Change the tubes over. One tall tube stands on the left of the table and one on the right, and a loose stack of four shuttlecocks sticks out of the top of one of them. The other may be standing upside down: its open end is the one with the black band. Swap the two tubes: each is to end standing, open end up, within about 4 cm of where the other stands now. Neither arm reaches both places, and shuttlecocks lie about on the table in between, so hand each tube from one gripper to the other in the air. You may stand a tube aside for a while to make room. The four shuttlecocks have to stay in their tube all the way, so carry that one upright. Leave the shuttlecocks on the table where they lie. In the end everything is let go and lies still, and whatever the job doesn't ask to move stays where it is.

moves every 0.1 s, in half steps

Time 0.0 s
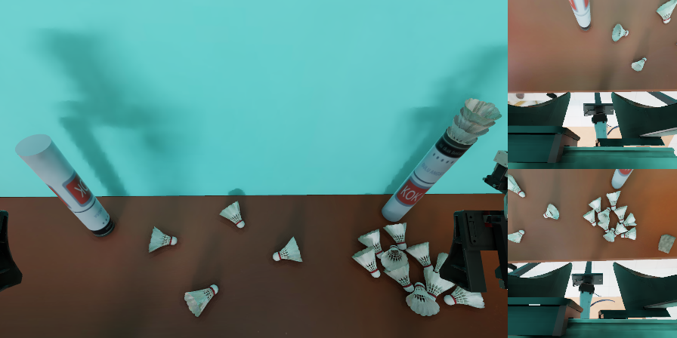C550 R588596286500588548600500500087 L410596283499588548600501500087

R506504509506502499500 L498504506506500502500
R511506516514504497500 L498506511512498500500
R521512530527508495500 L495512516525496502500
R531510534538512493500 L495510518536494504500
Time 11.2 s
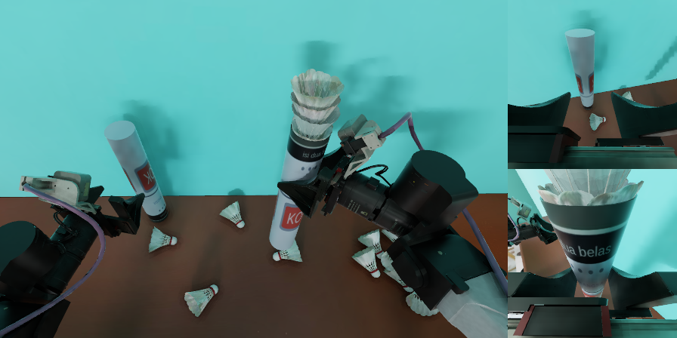C550 R518587325420504560560503580056 L438608328521501598598500479086

R416474461508468503490 L532490412500544500500
R416472461510468504490 L540498414497550501500
R416470461510468504490 L545502417497554501500
R416472461508466503490 L550504418497558501500
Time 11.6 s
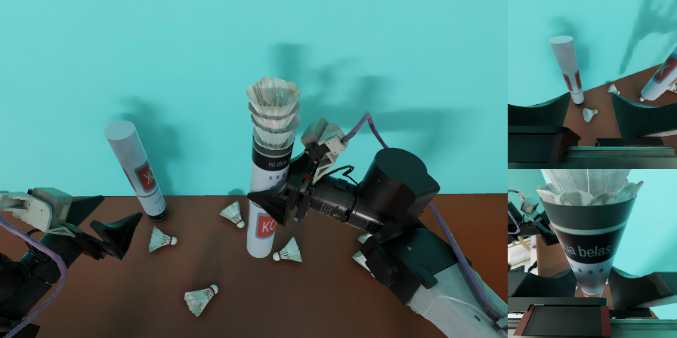C550 R503587320411504546546503589056 L443604317543500590590501457086

R417472462508466503490 L551506416497558501500
R419474460508466503490 L551506412497560501500
R420478459507468504490 L551506412497560501500
R422480458505468503490 L551506412497558501500
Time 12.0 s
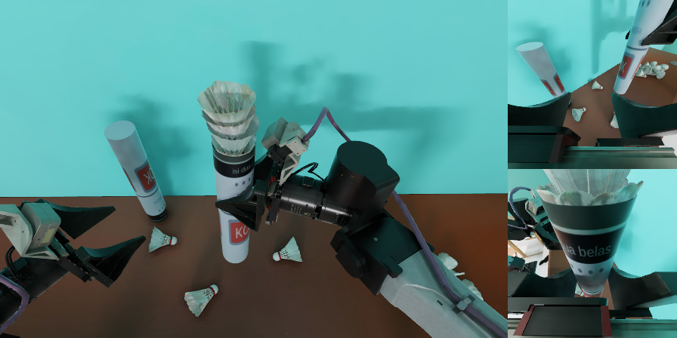C550 R489586315405503530530503595056 L450601306567500575575501433086

R431480463505472503490 L550508418496554500500
R450476471505478503490 L537508434496542500500
R466478476505484503490 L534508453496532500500
R477478481505486503490 L534506469497524501500
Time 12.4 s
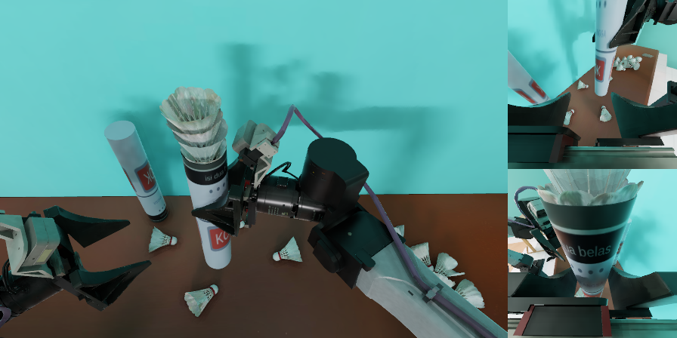C550 R481586312402502520520502598056 L457601298581501559559500419086

R480478483505488503490 L532502480500518500500
R482480484505490503490 L530500486500514500500
R484482485503492502490 L524498492500512500500
R485482486503492502490 L520496498502508501500
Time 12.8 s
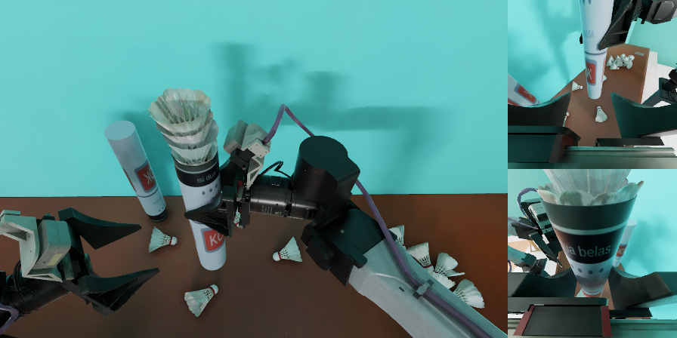C550 R478586310401502516516502599056 L461602297585501553553499415086

R487480487503494502490 L517496503
R489480488505494503490 L516498505
R487480487505494503490 L514498509
R491482487505494503490 L509498508
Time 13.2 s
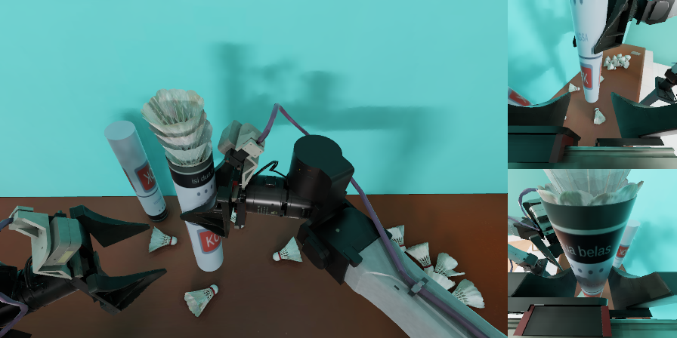C550 R476586310401502514514503599056 L464602297587502550550499413086

R495480490505496503490 L503498507
R496480491505496503490 L498496506
R496480491505496503490 L497496508
R498480492505496503490 L498496506
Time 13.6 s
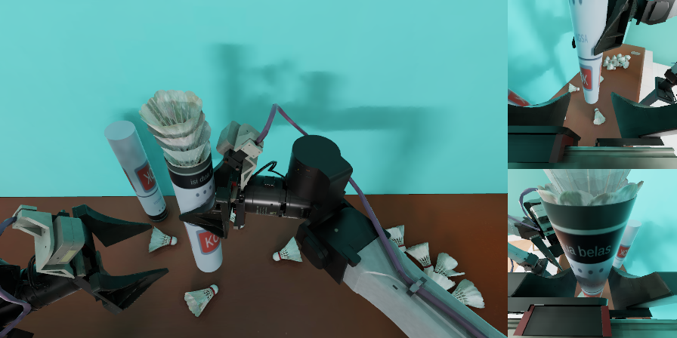C550 R476586310401502513513503599056 L465602297587502550550498413086

R498480492505498503490 L497496505
R498478492505498503490 L497496505
R497480493 L497496505
R497480493505498503490 L497496505
R497480493505498503490 L497496505
R497478493505498503490 L497498505
R497480493505498503490 L498496503
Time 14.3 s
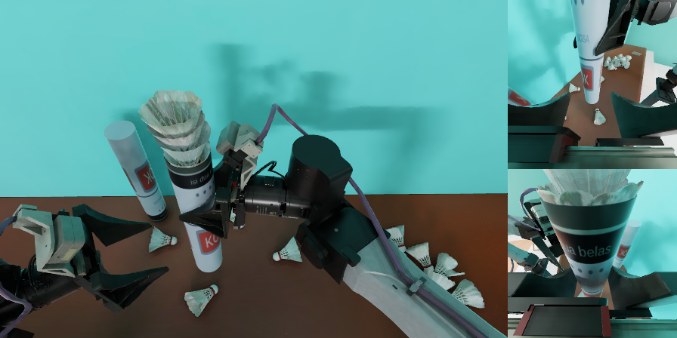C550 R476586309401502513513503599056 L465602297586502551551499414086

R497480493
R498480492
R498480492
R498480492
R498480492
R498480492
R499482494
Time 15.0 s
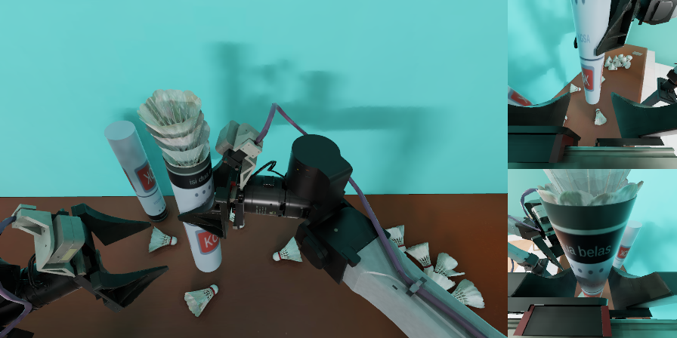C550 R476585309401502513513502599056 L465602297586502551551499414086

R499484494
R500486496
R500488496
R500488496
R502488497
R502490497
R502490497
R502490497
R502490497 L508500505
R502490497 L518502509
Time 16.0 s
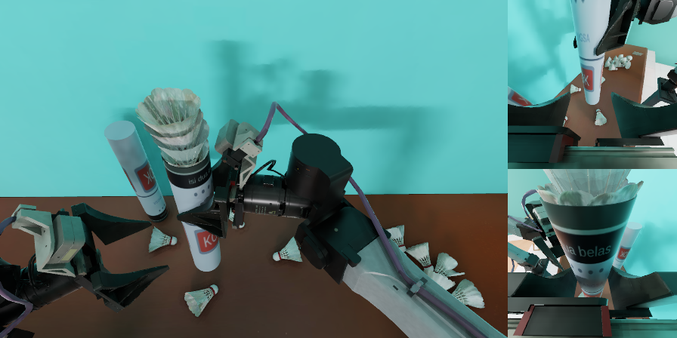C550 R476585309401502512512502599056 L465601298586501551551500414086

R502490497 L537504521
R502490497 L548512533
R501490498 L553514540
R501490498 L552516542496494500500
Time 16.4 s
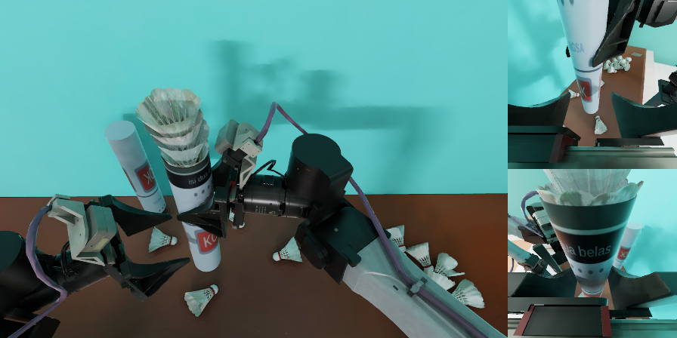C550 R476585309401502512512502599056 L474601301587500549549501413086

R501492498 L545512538496494500500
R501494498 L541512536496494500500
R501494498 L534512533496494500500
R502494497 L530512528496496500500
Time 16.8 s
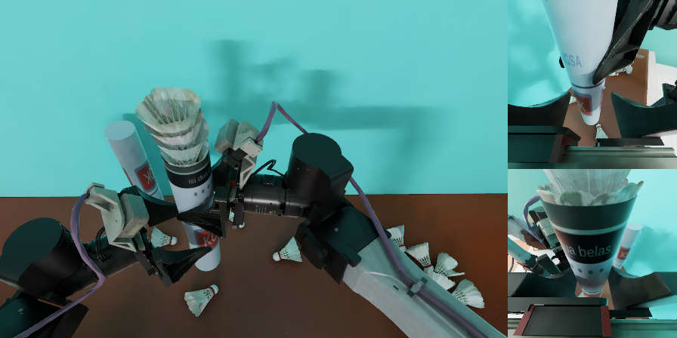C550 R476584309401501512512501599056 L481601306587500550550501413086

R501494498 L523514524496496500500
R501494498 L520512520
R501494498 L515512514
R501494498 L510512511
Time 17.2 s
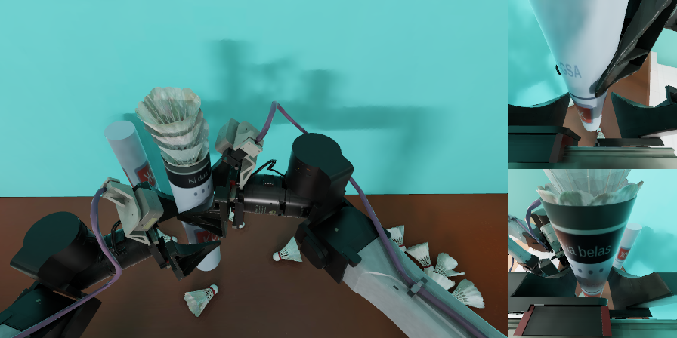C550 R476584309401501512512501599056 L485602309586500551551501414086

R501494498 L505510508494498501460
R501494498 L503510507494498501460
R501494498 L502512504494500501475
R501496498 L502514504494500501487
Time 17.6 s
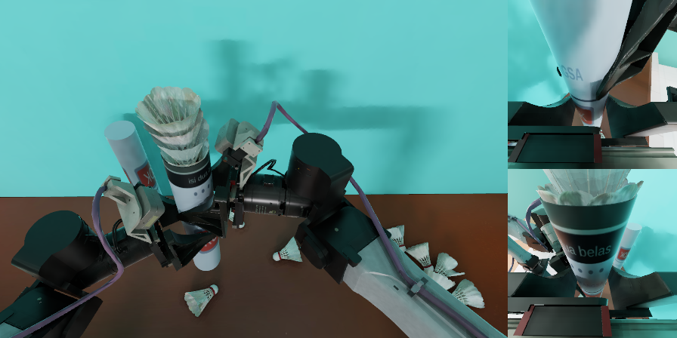C550 R476584309401501512512501599056 L485601309586500551551502414057

R501496498 L503514502494500501487
R501496498 L503514502494500501487
R501496498500500500524 L502514504
R501496498500500500524 L503514502
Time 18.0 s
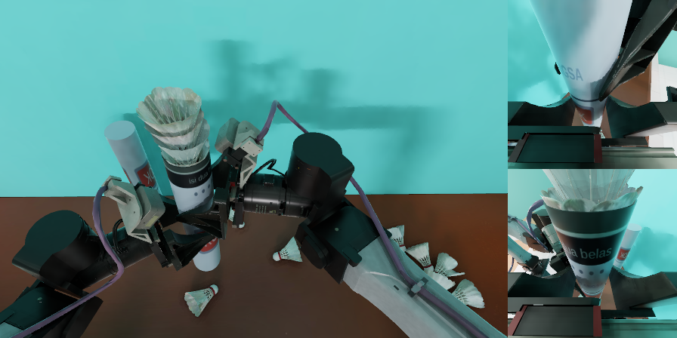C550 R476583309401501512512501599070 L485602309586501551551501414057

R501498498500500500517 L503512502
R501508498 L502506501
R500514500 L502504501
R500516500 L502504501
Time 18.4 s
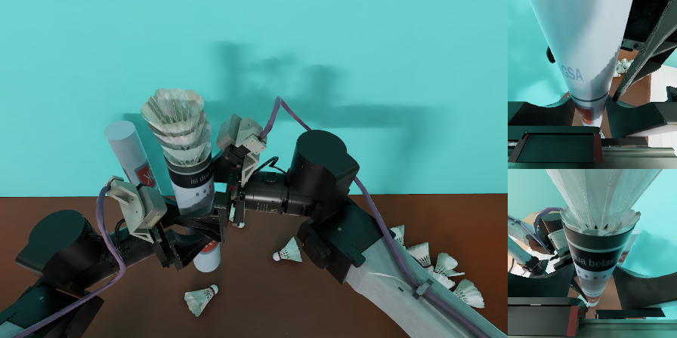C550 R476581309401499512512499599078 L485603309586501551551500414057

R510516499 L494504501498498499490
R523516498 L487504501498496499490
R548518495 L466506502498488499490
R570528494493500496500 L448506500498480499490
R586538495492500495500 L421508505496470500490
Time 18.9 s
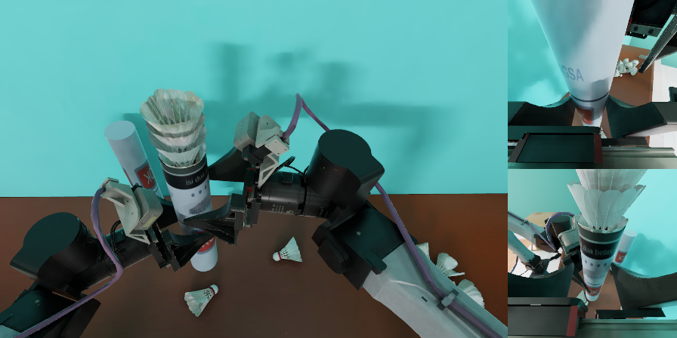C550 R482578306401497511512496599078 L482603310583501555555501417057

R589544497490500494500 L405506508498464499490
R587550498488500493509 L402504514498462499490
R585552497486500491509 L402508516498462499490
R583552496487500494505 L405512523496462500490
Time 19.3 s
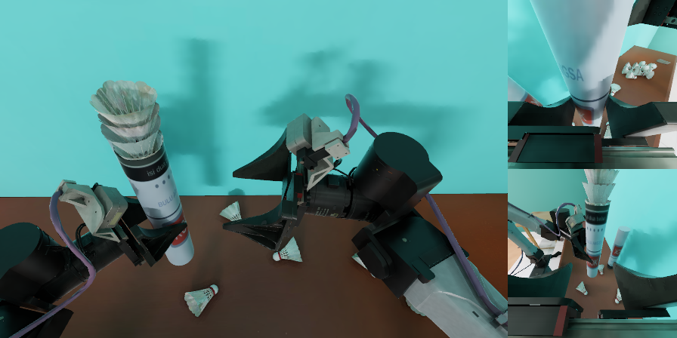C550 R496577305401497512512495599087 L468602313571501570570501429057

R584552494487498494500 L406516526496462500490
R569552496485498493500 L408516529496462500490
R553552498485498493500 L408516529497462498490
R531554500484498495500 L407514531497462498490
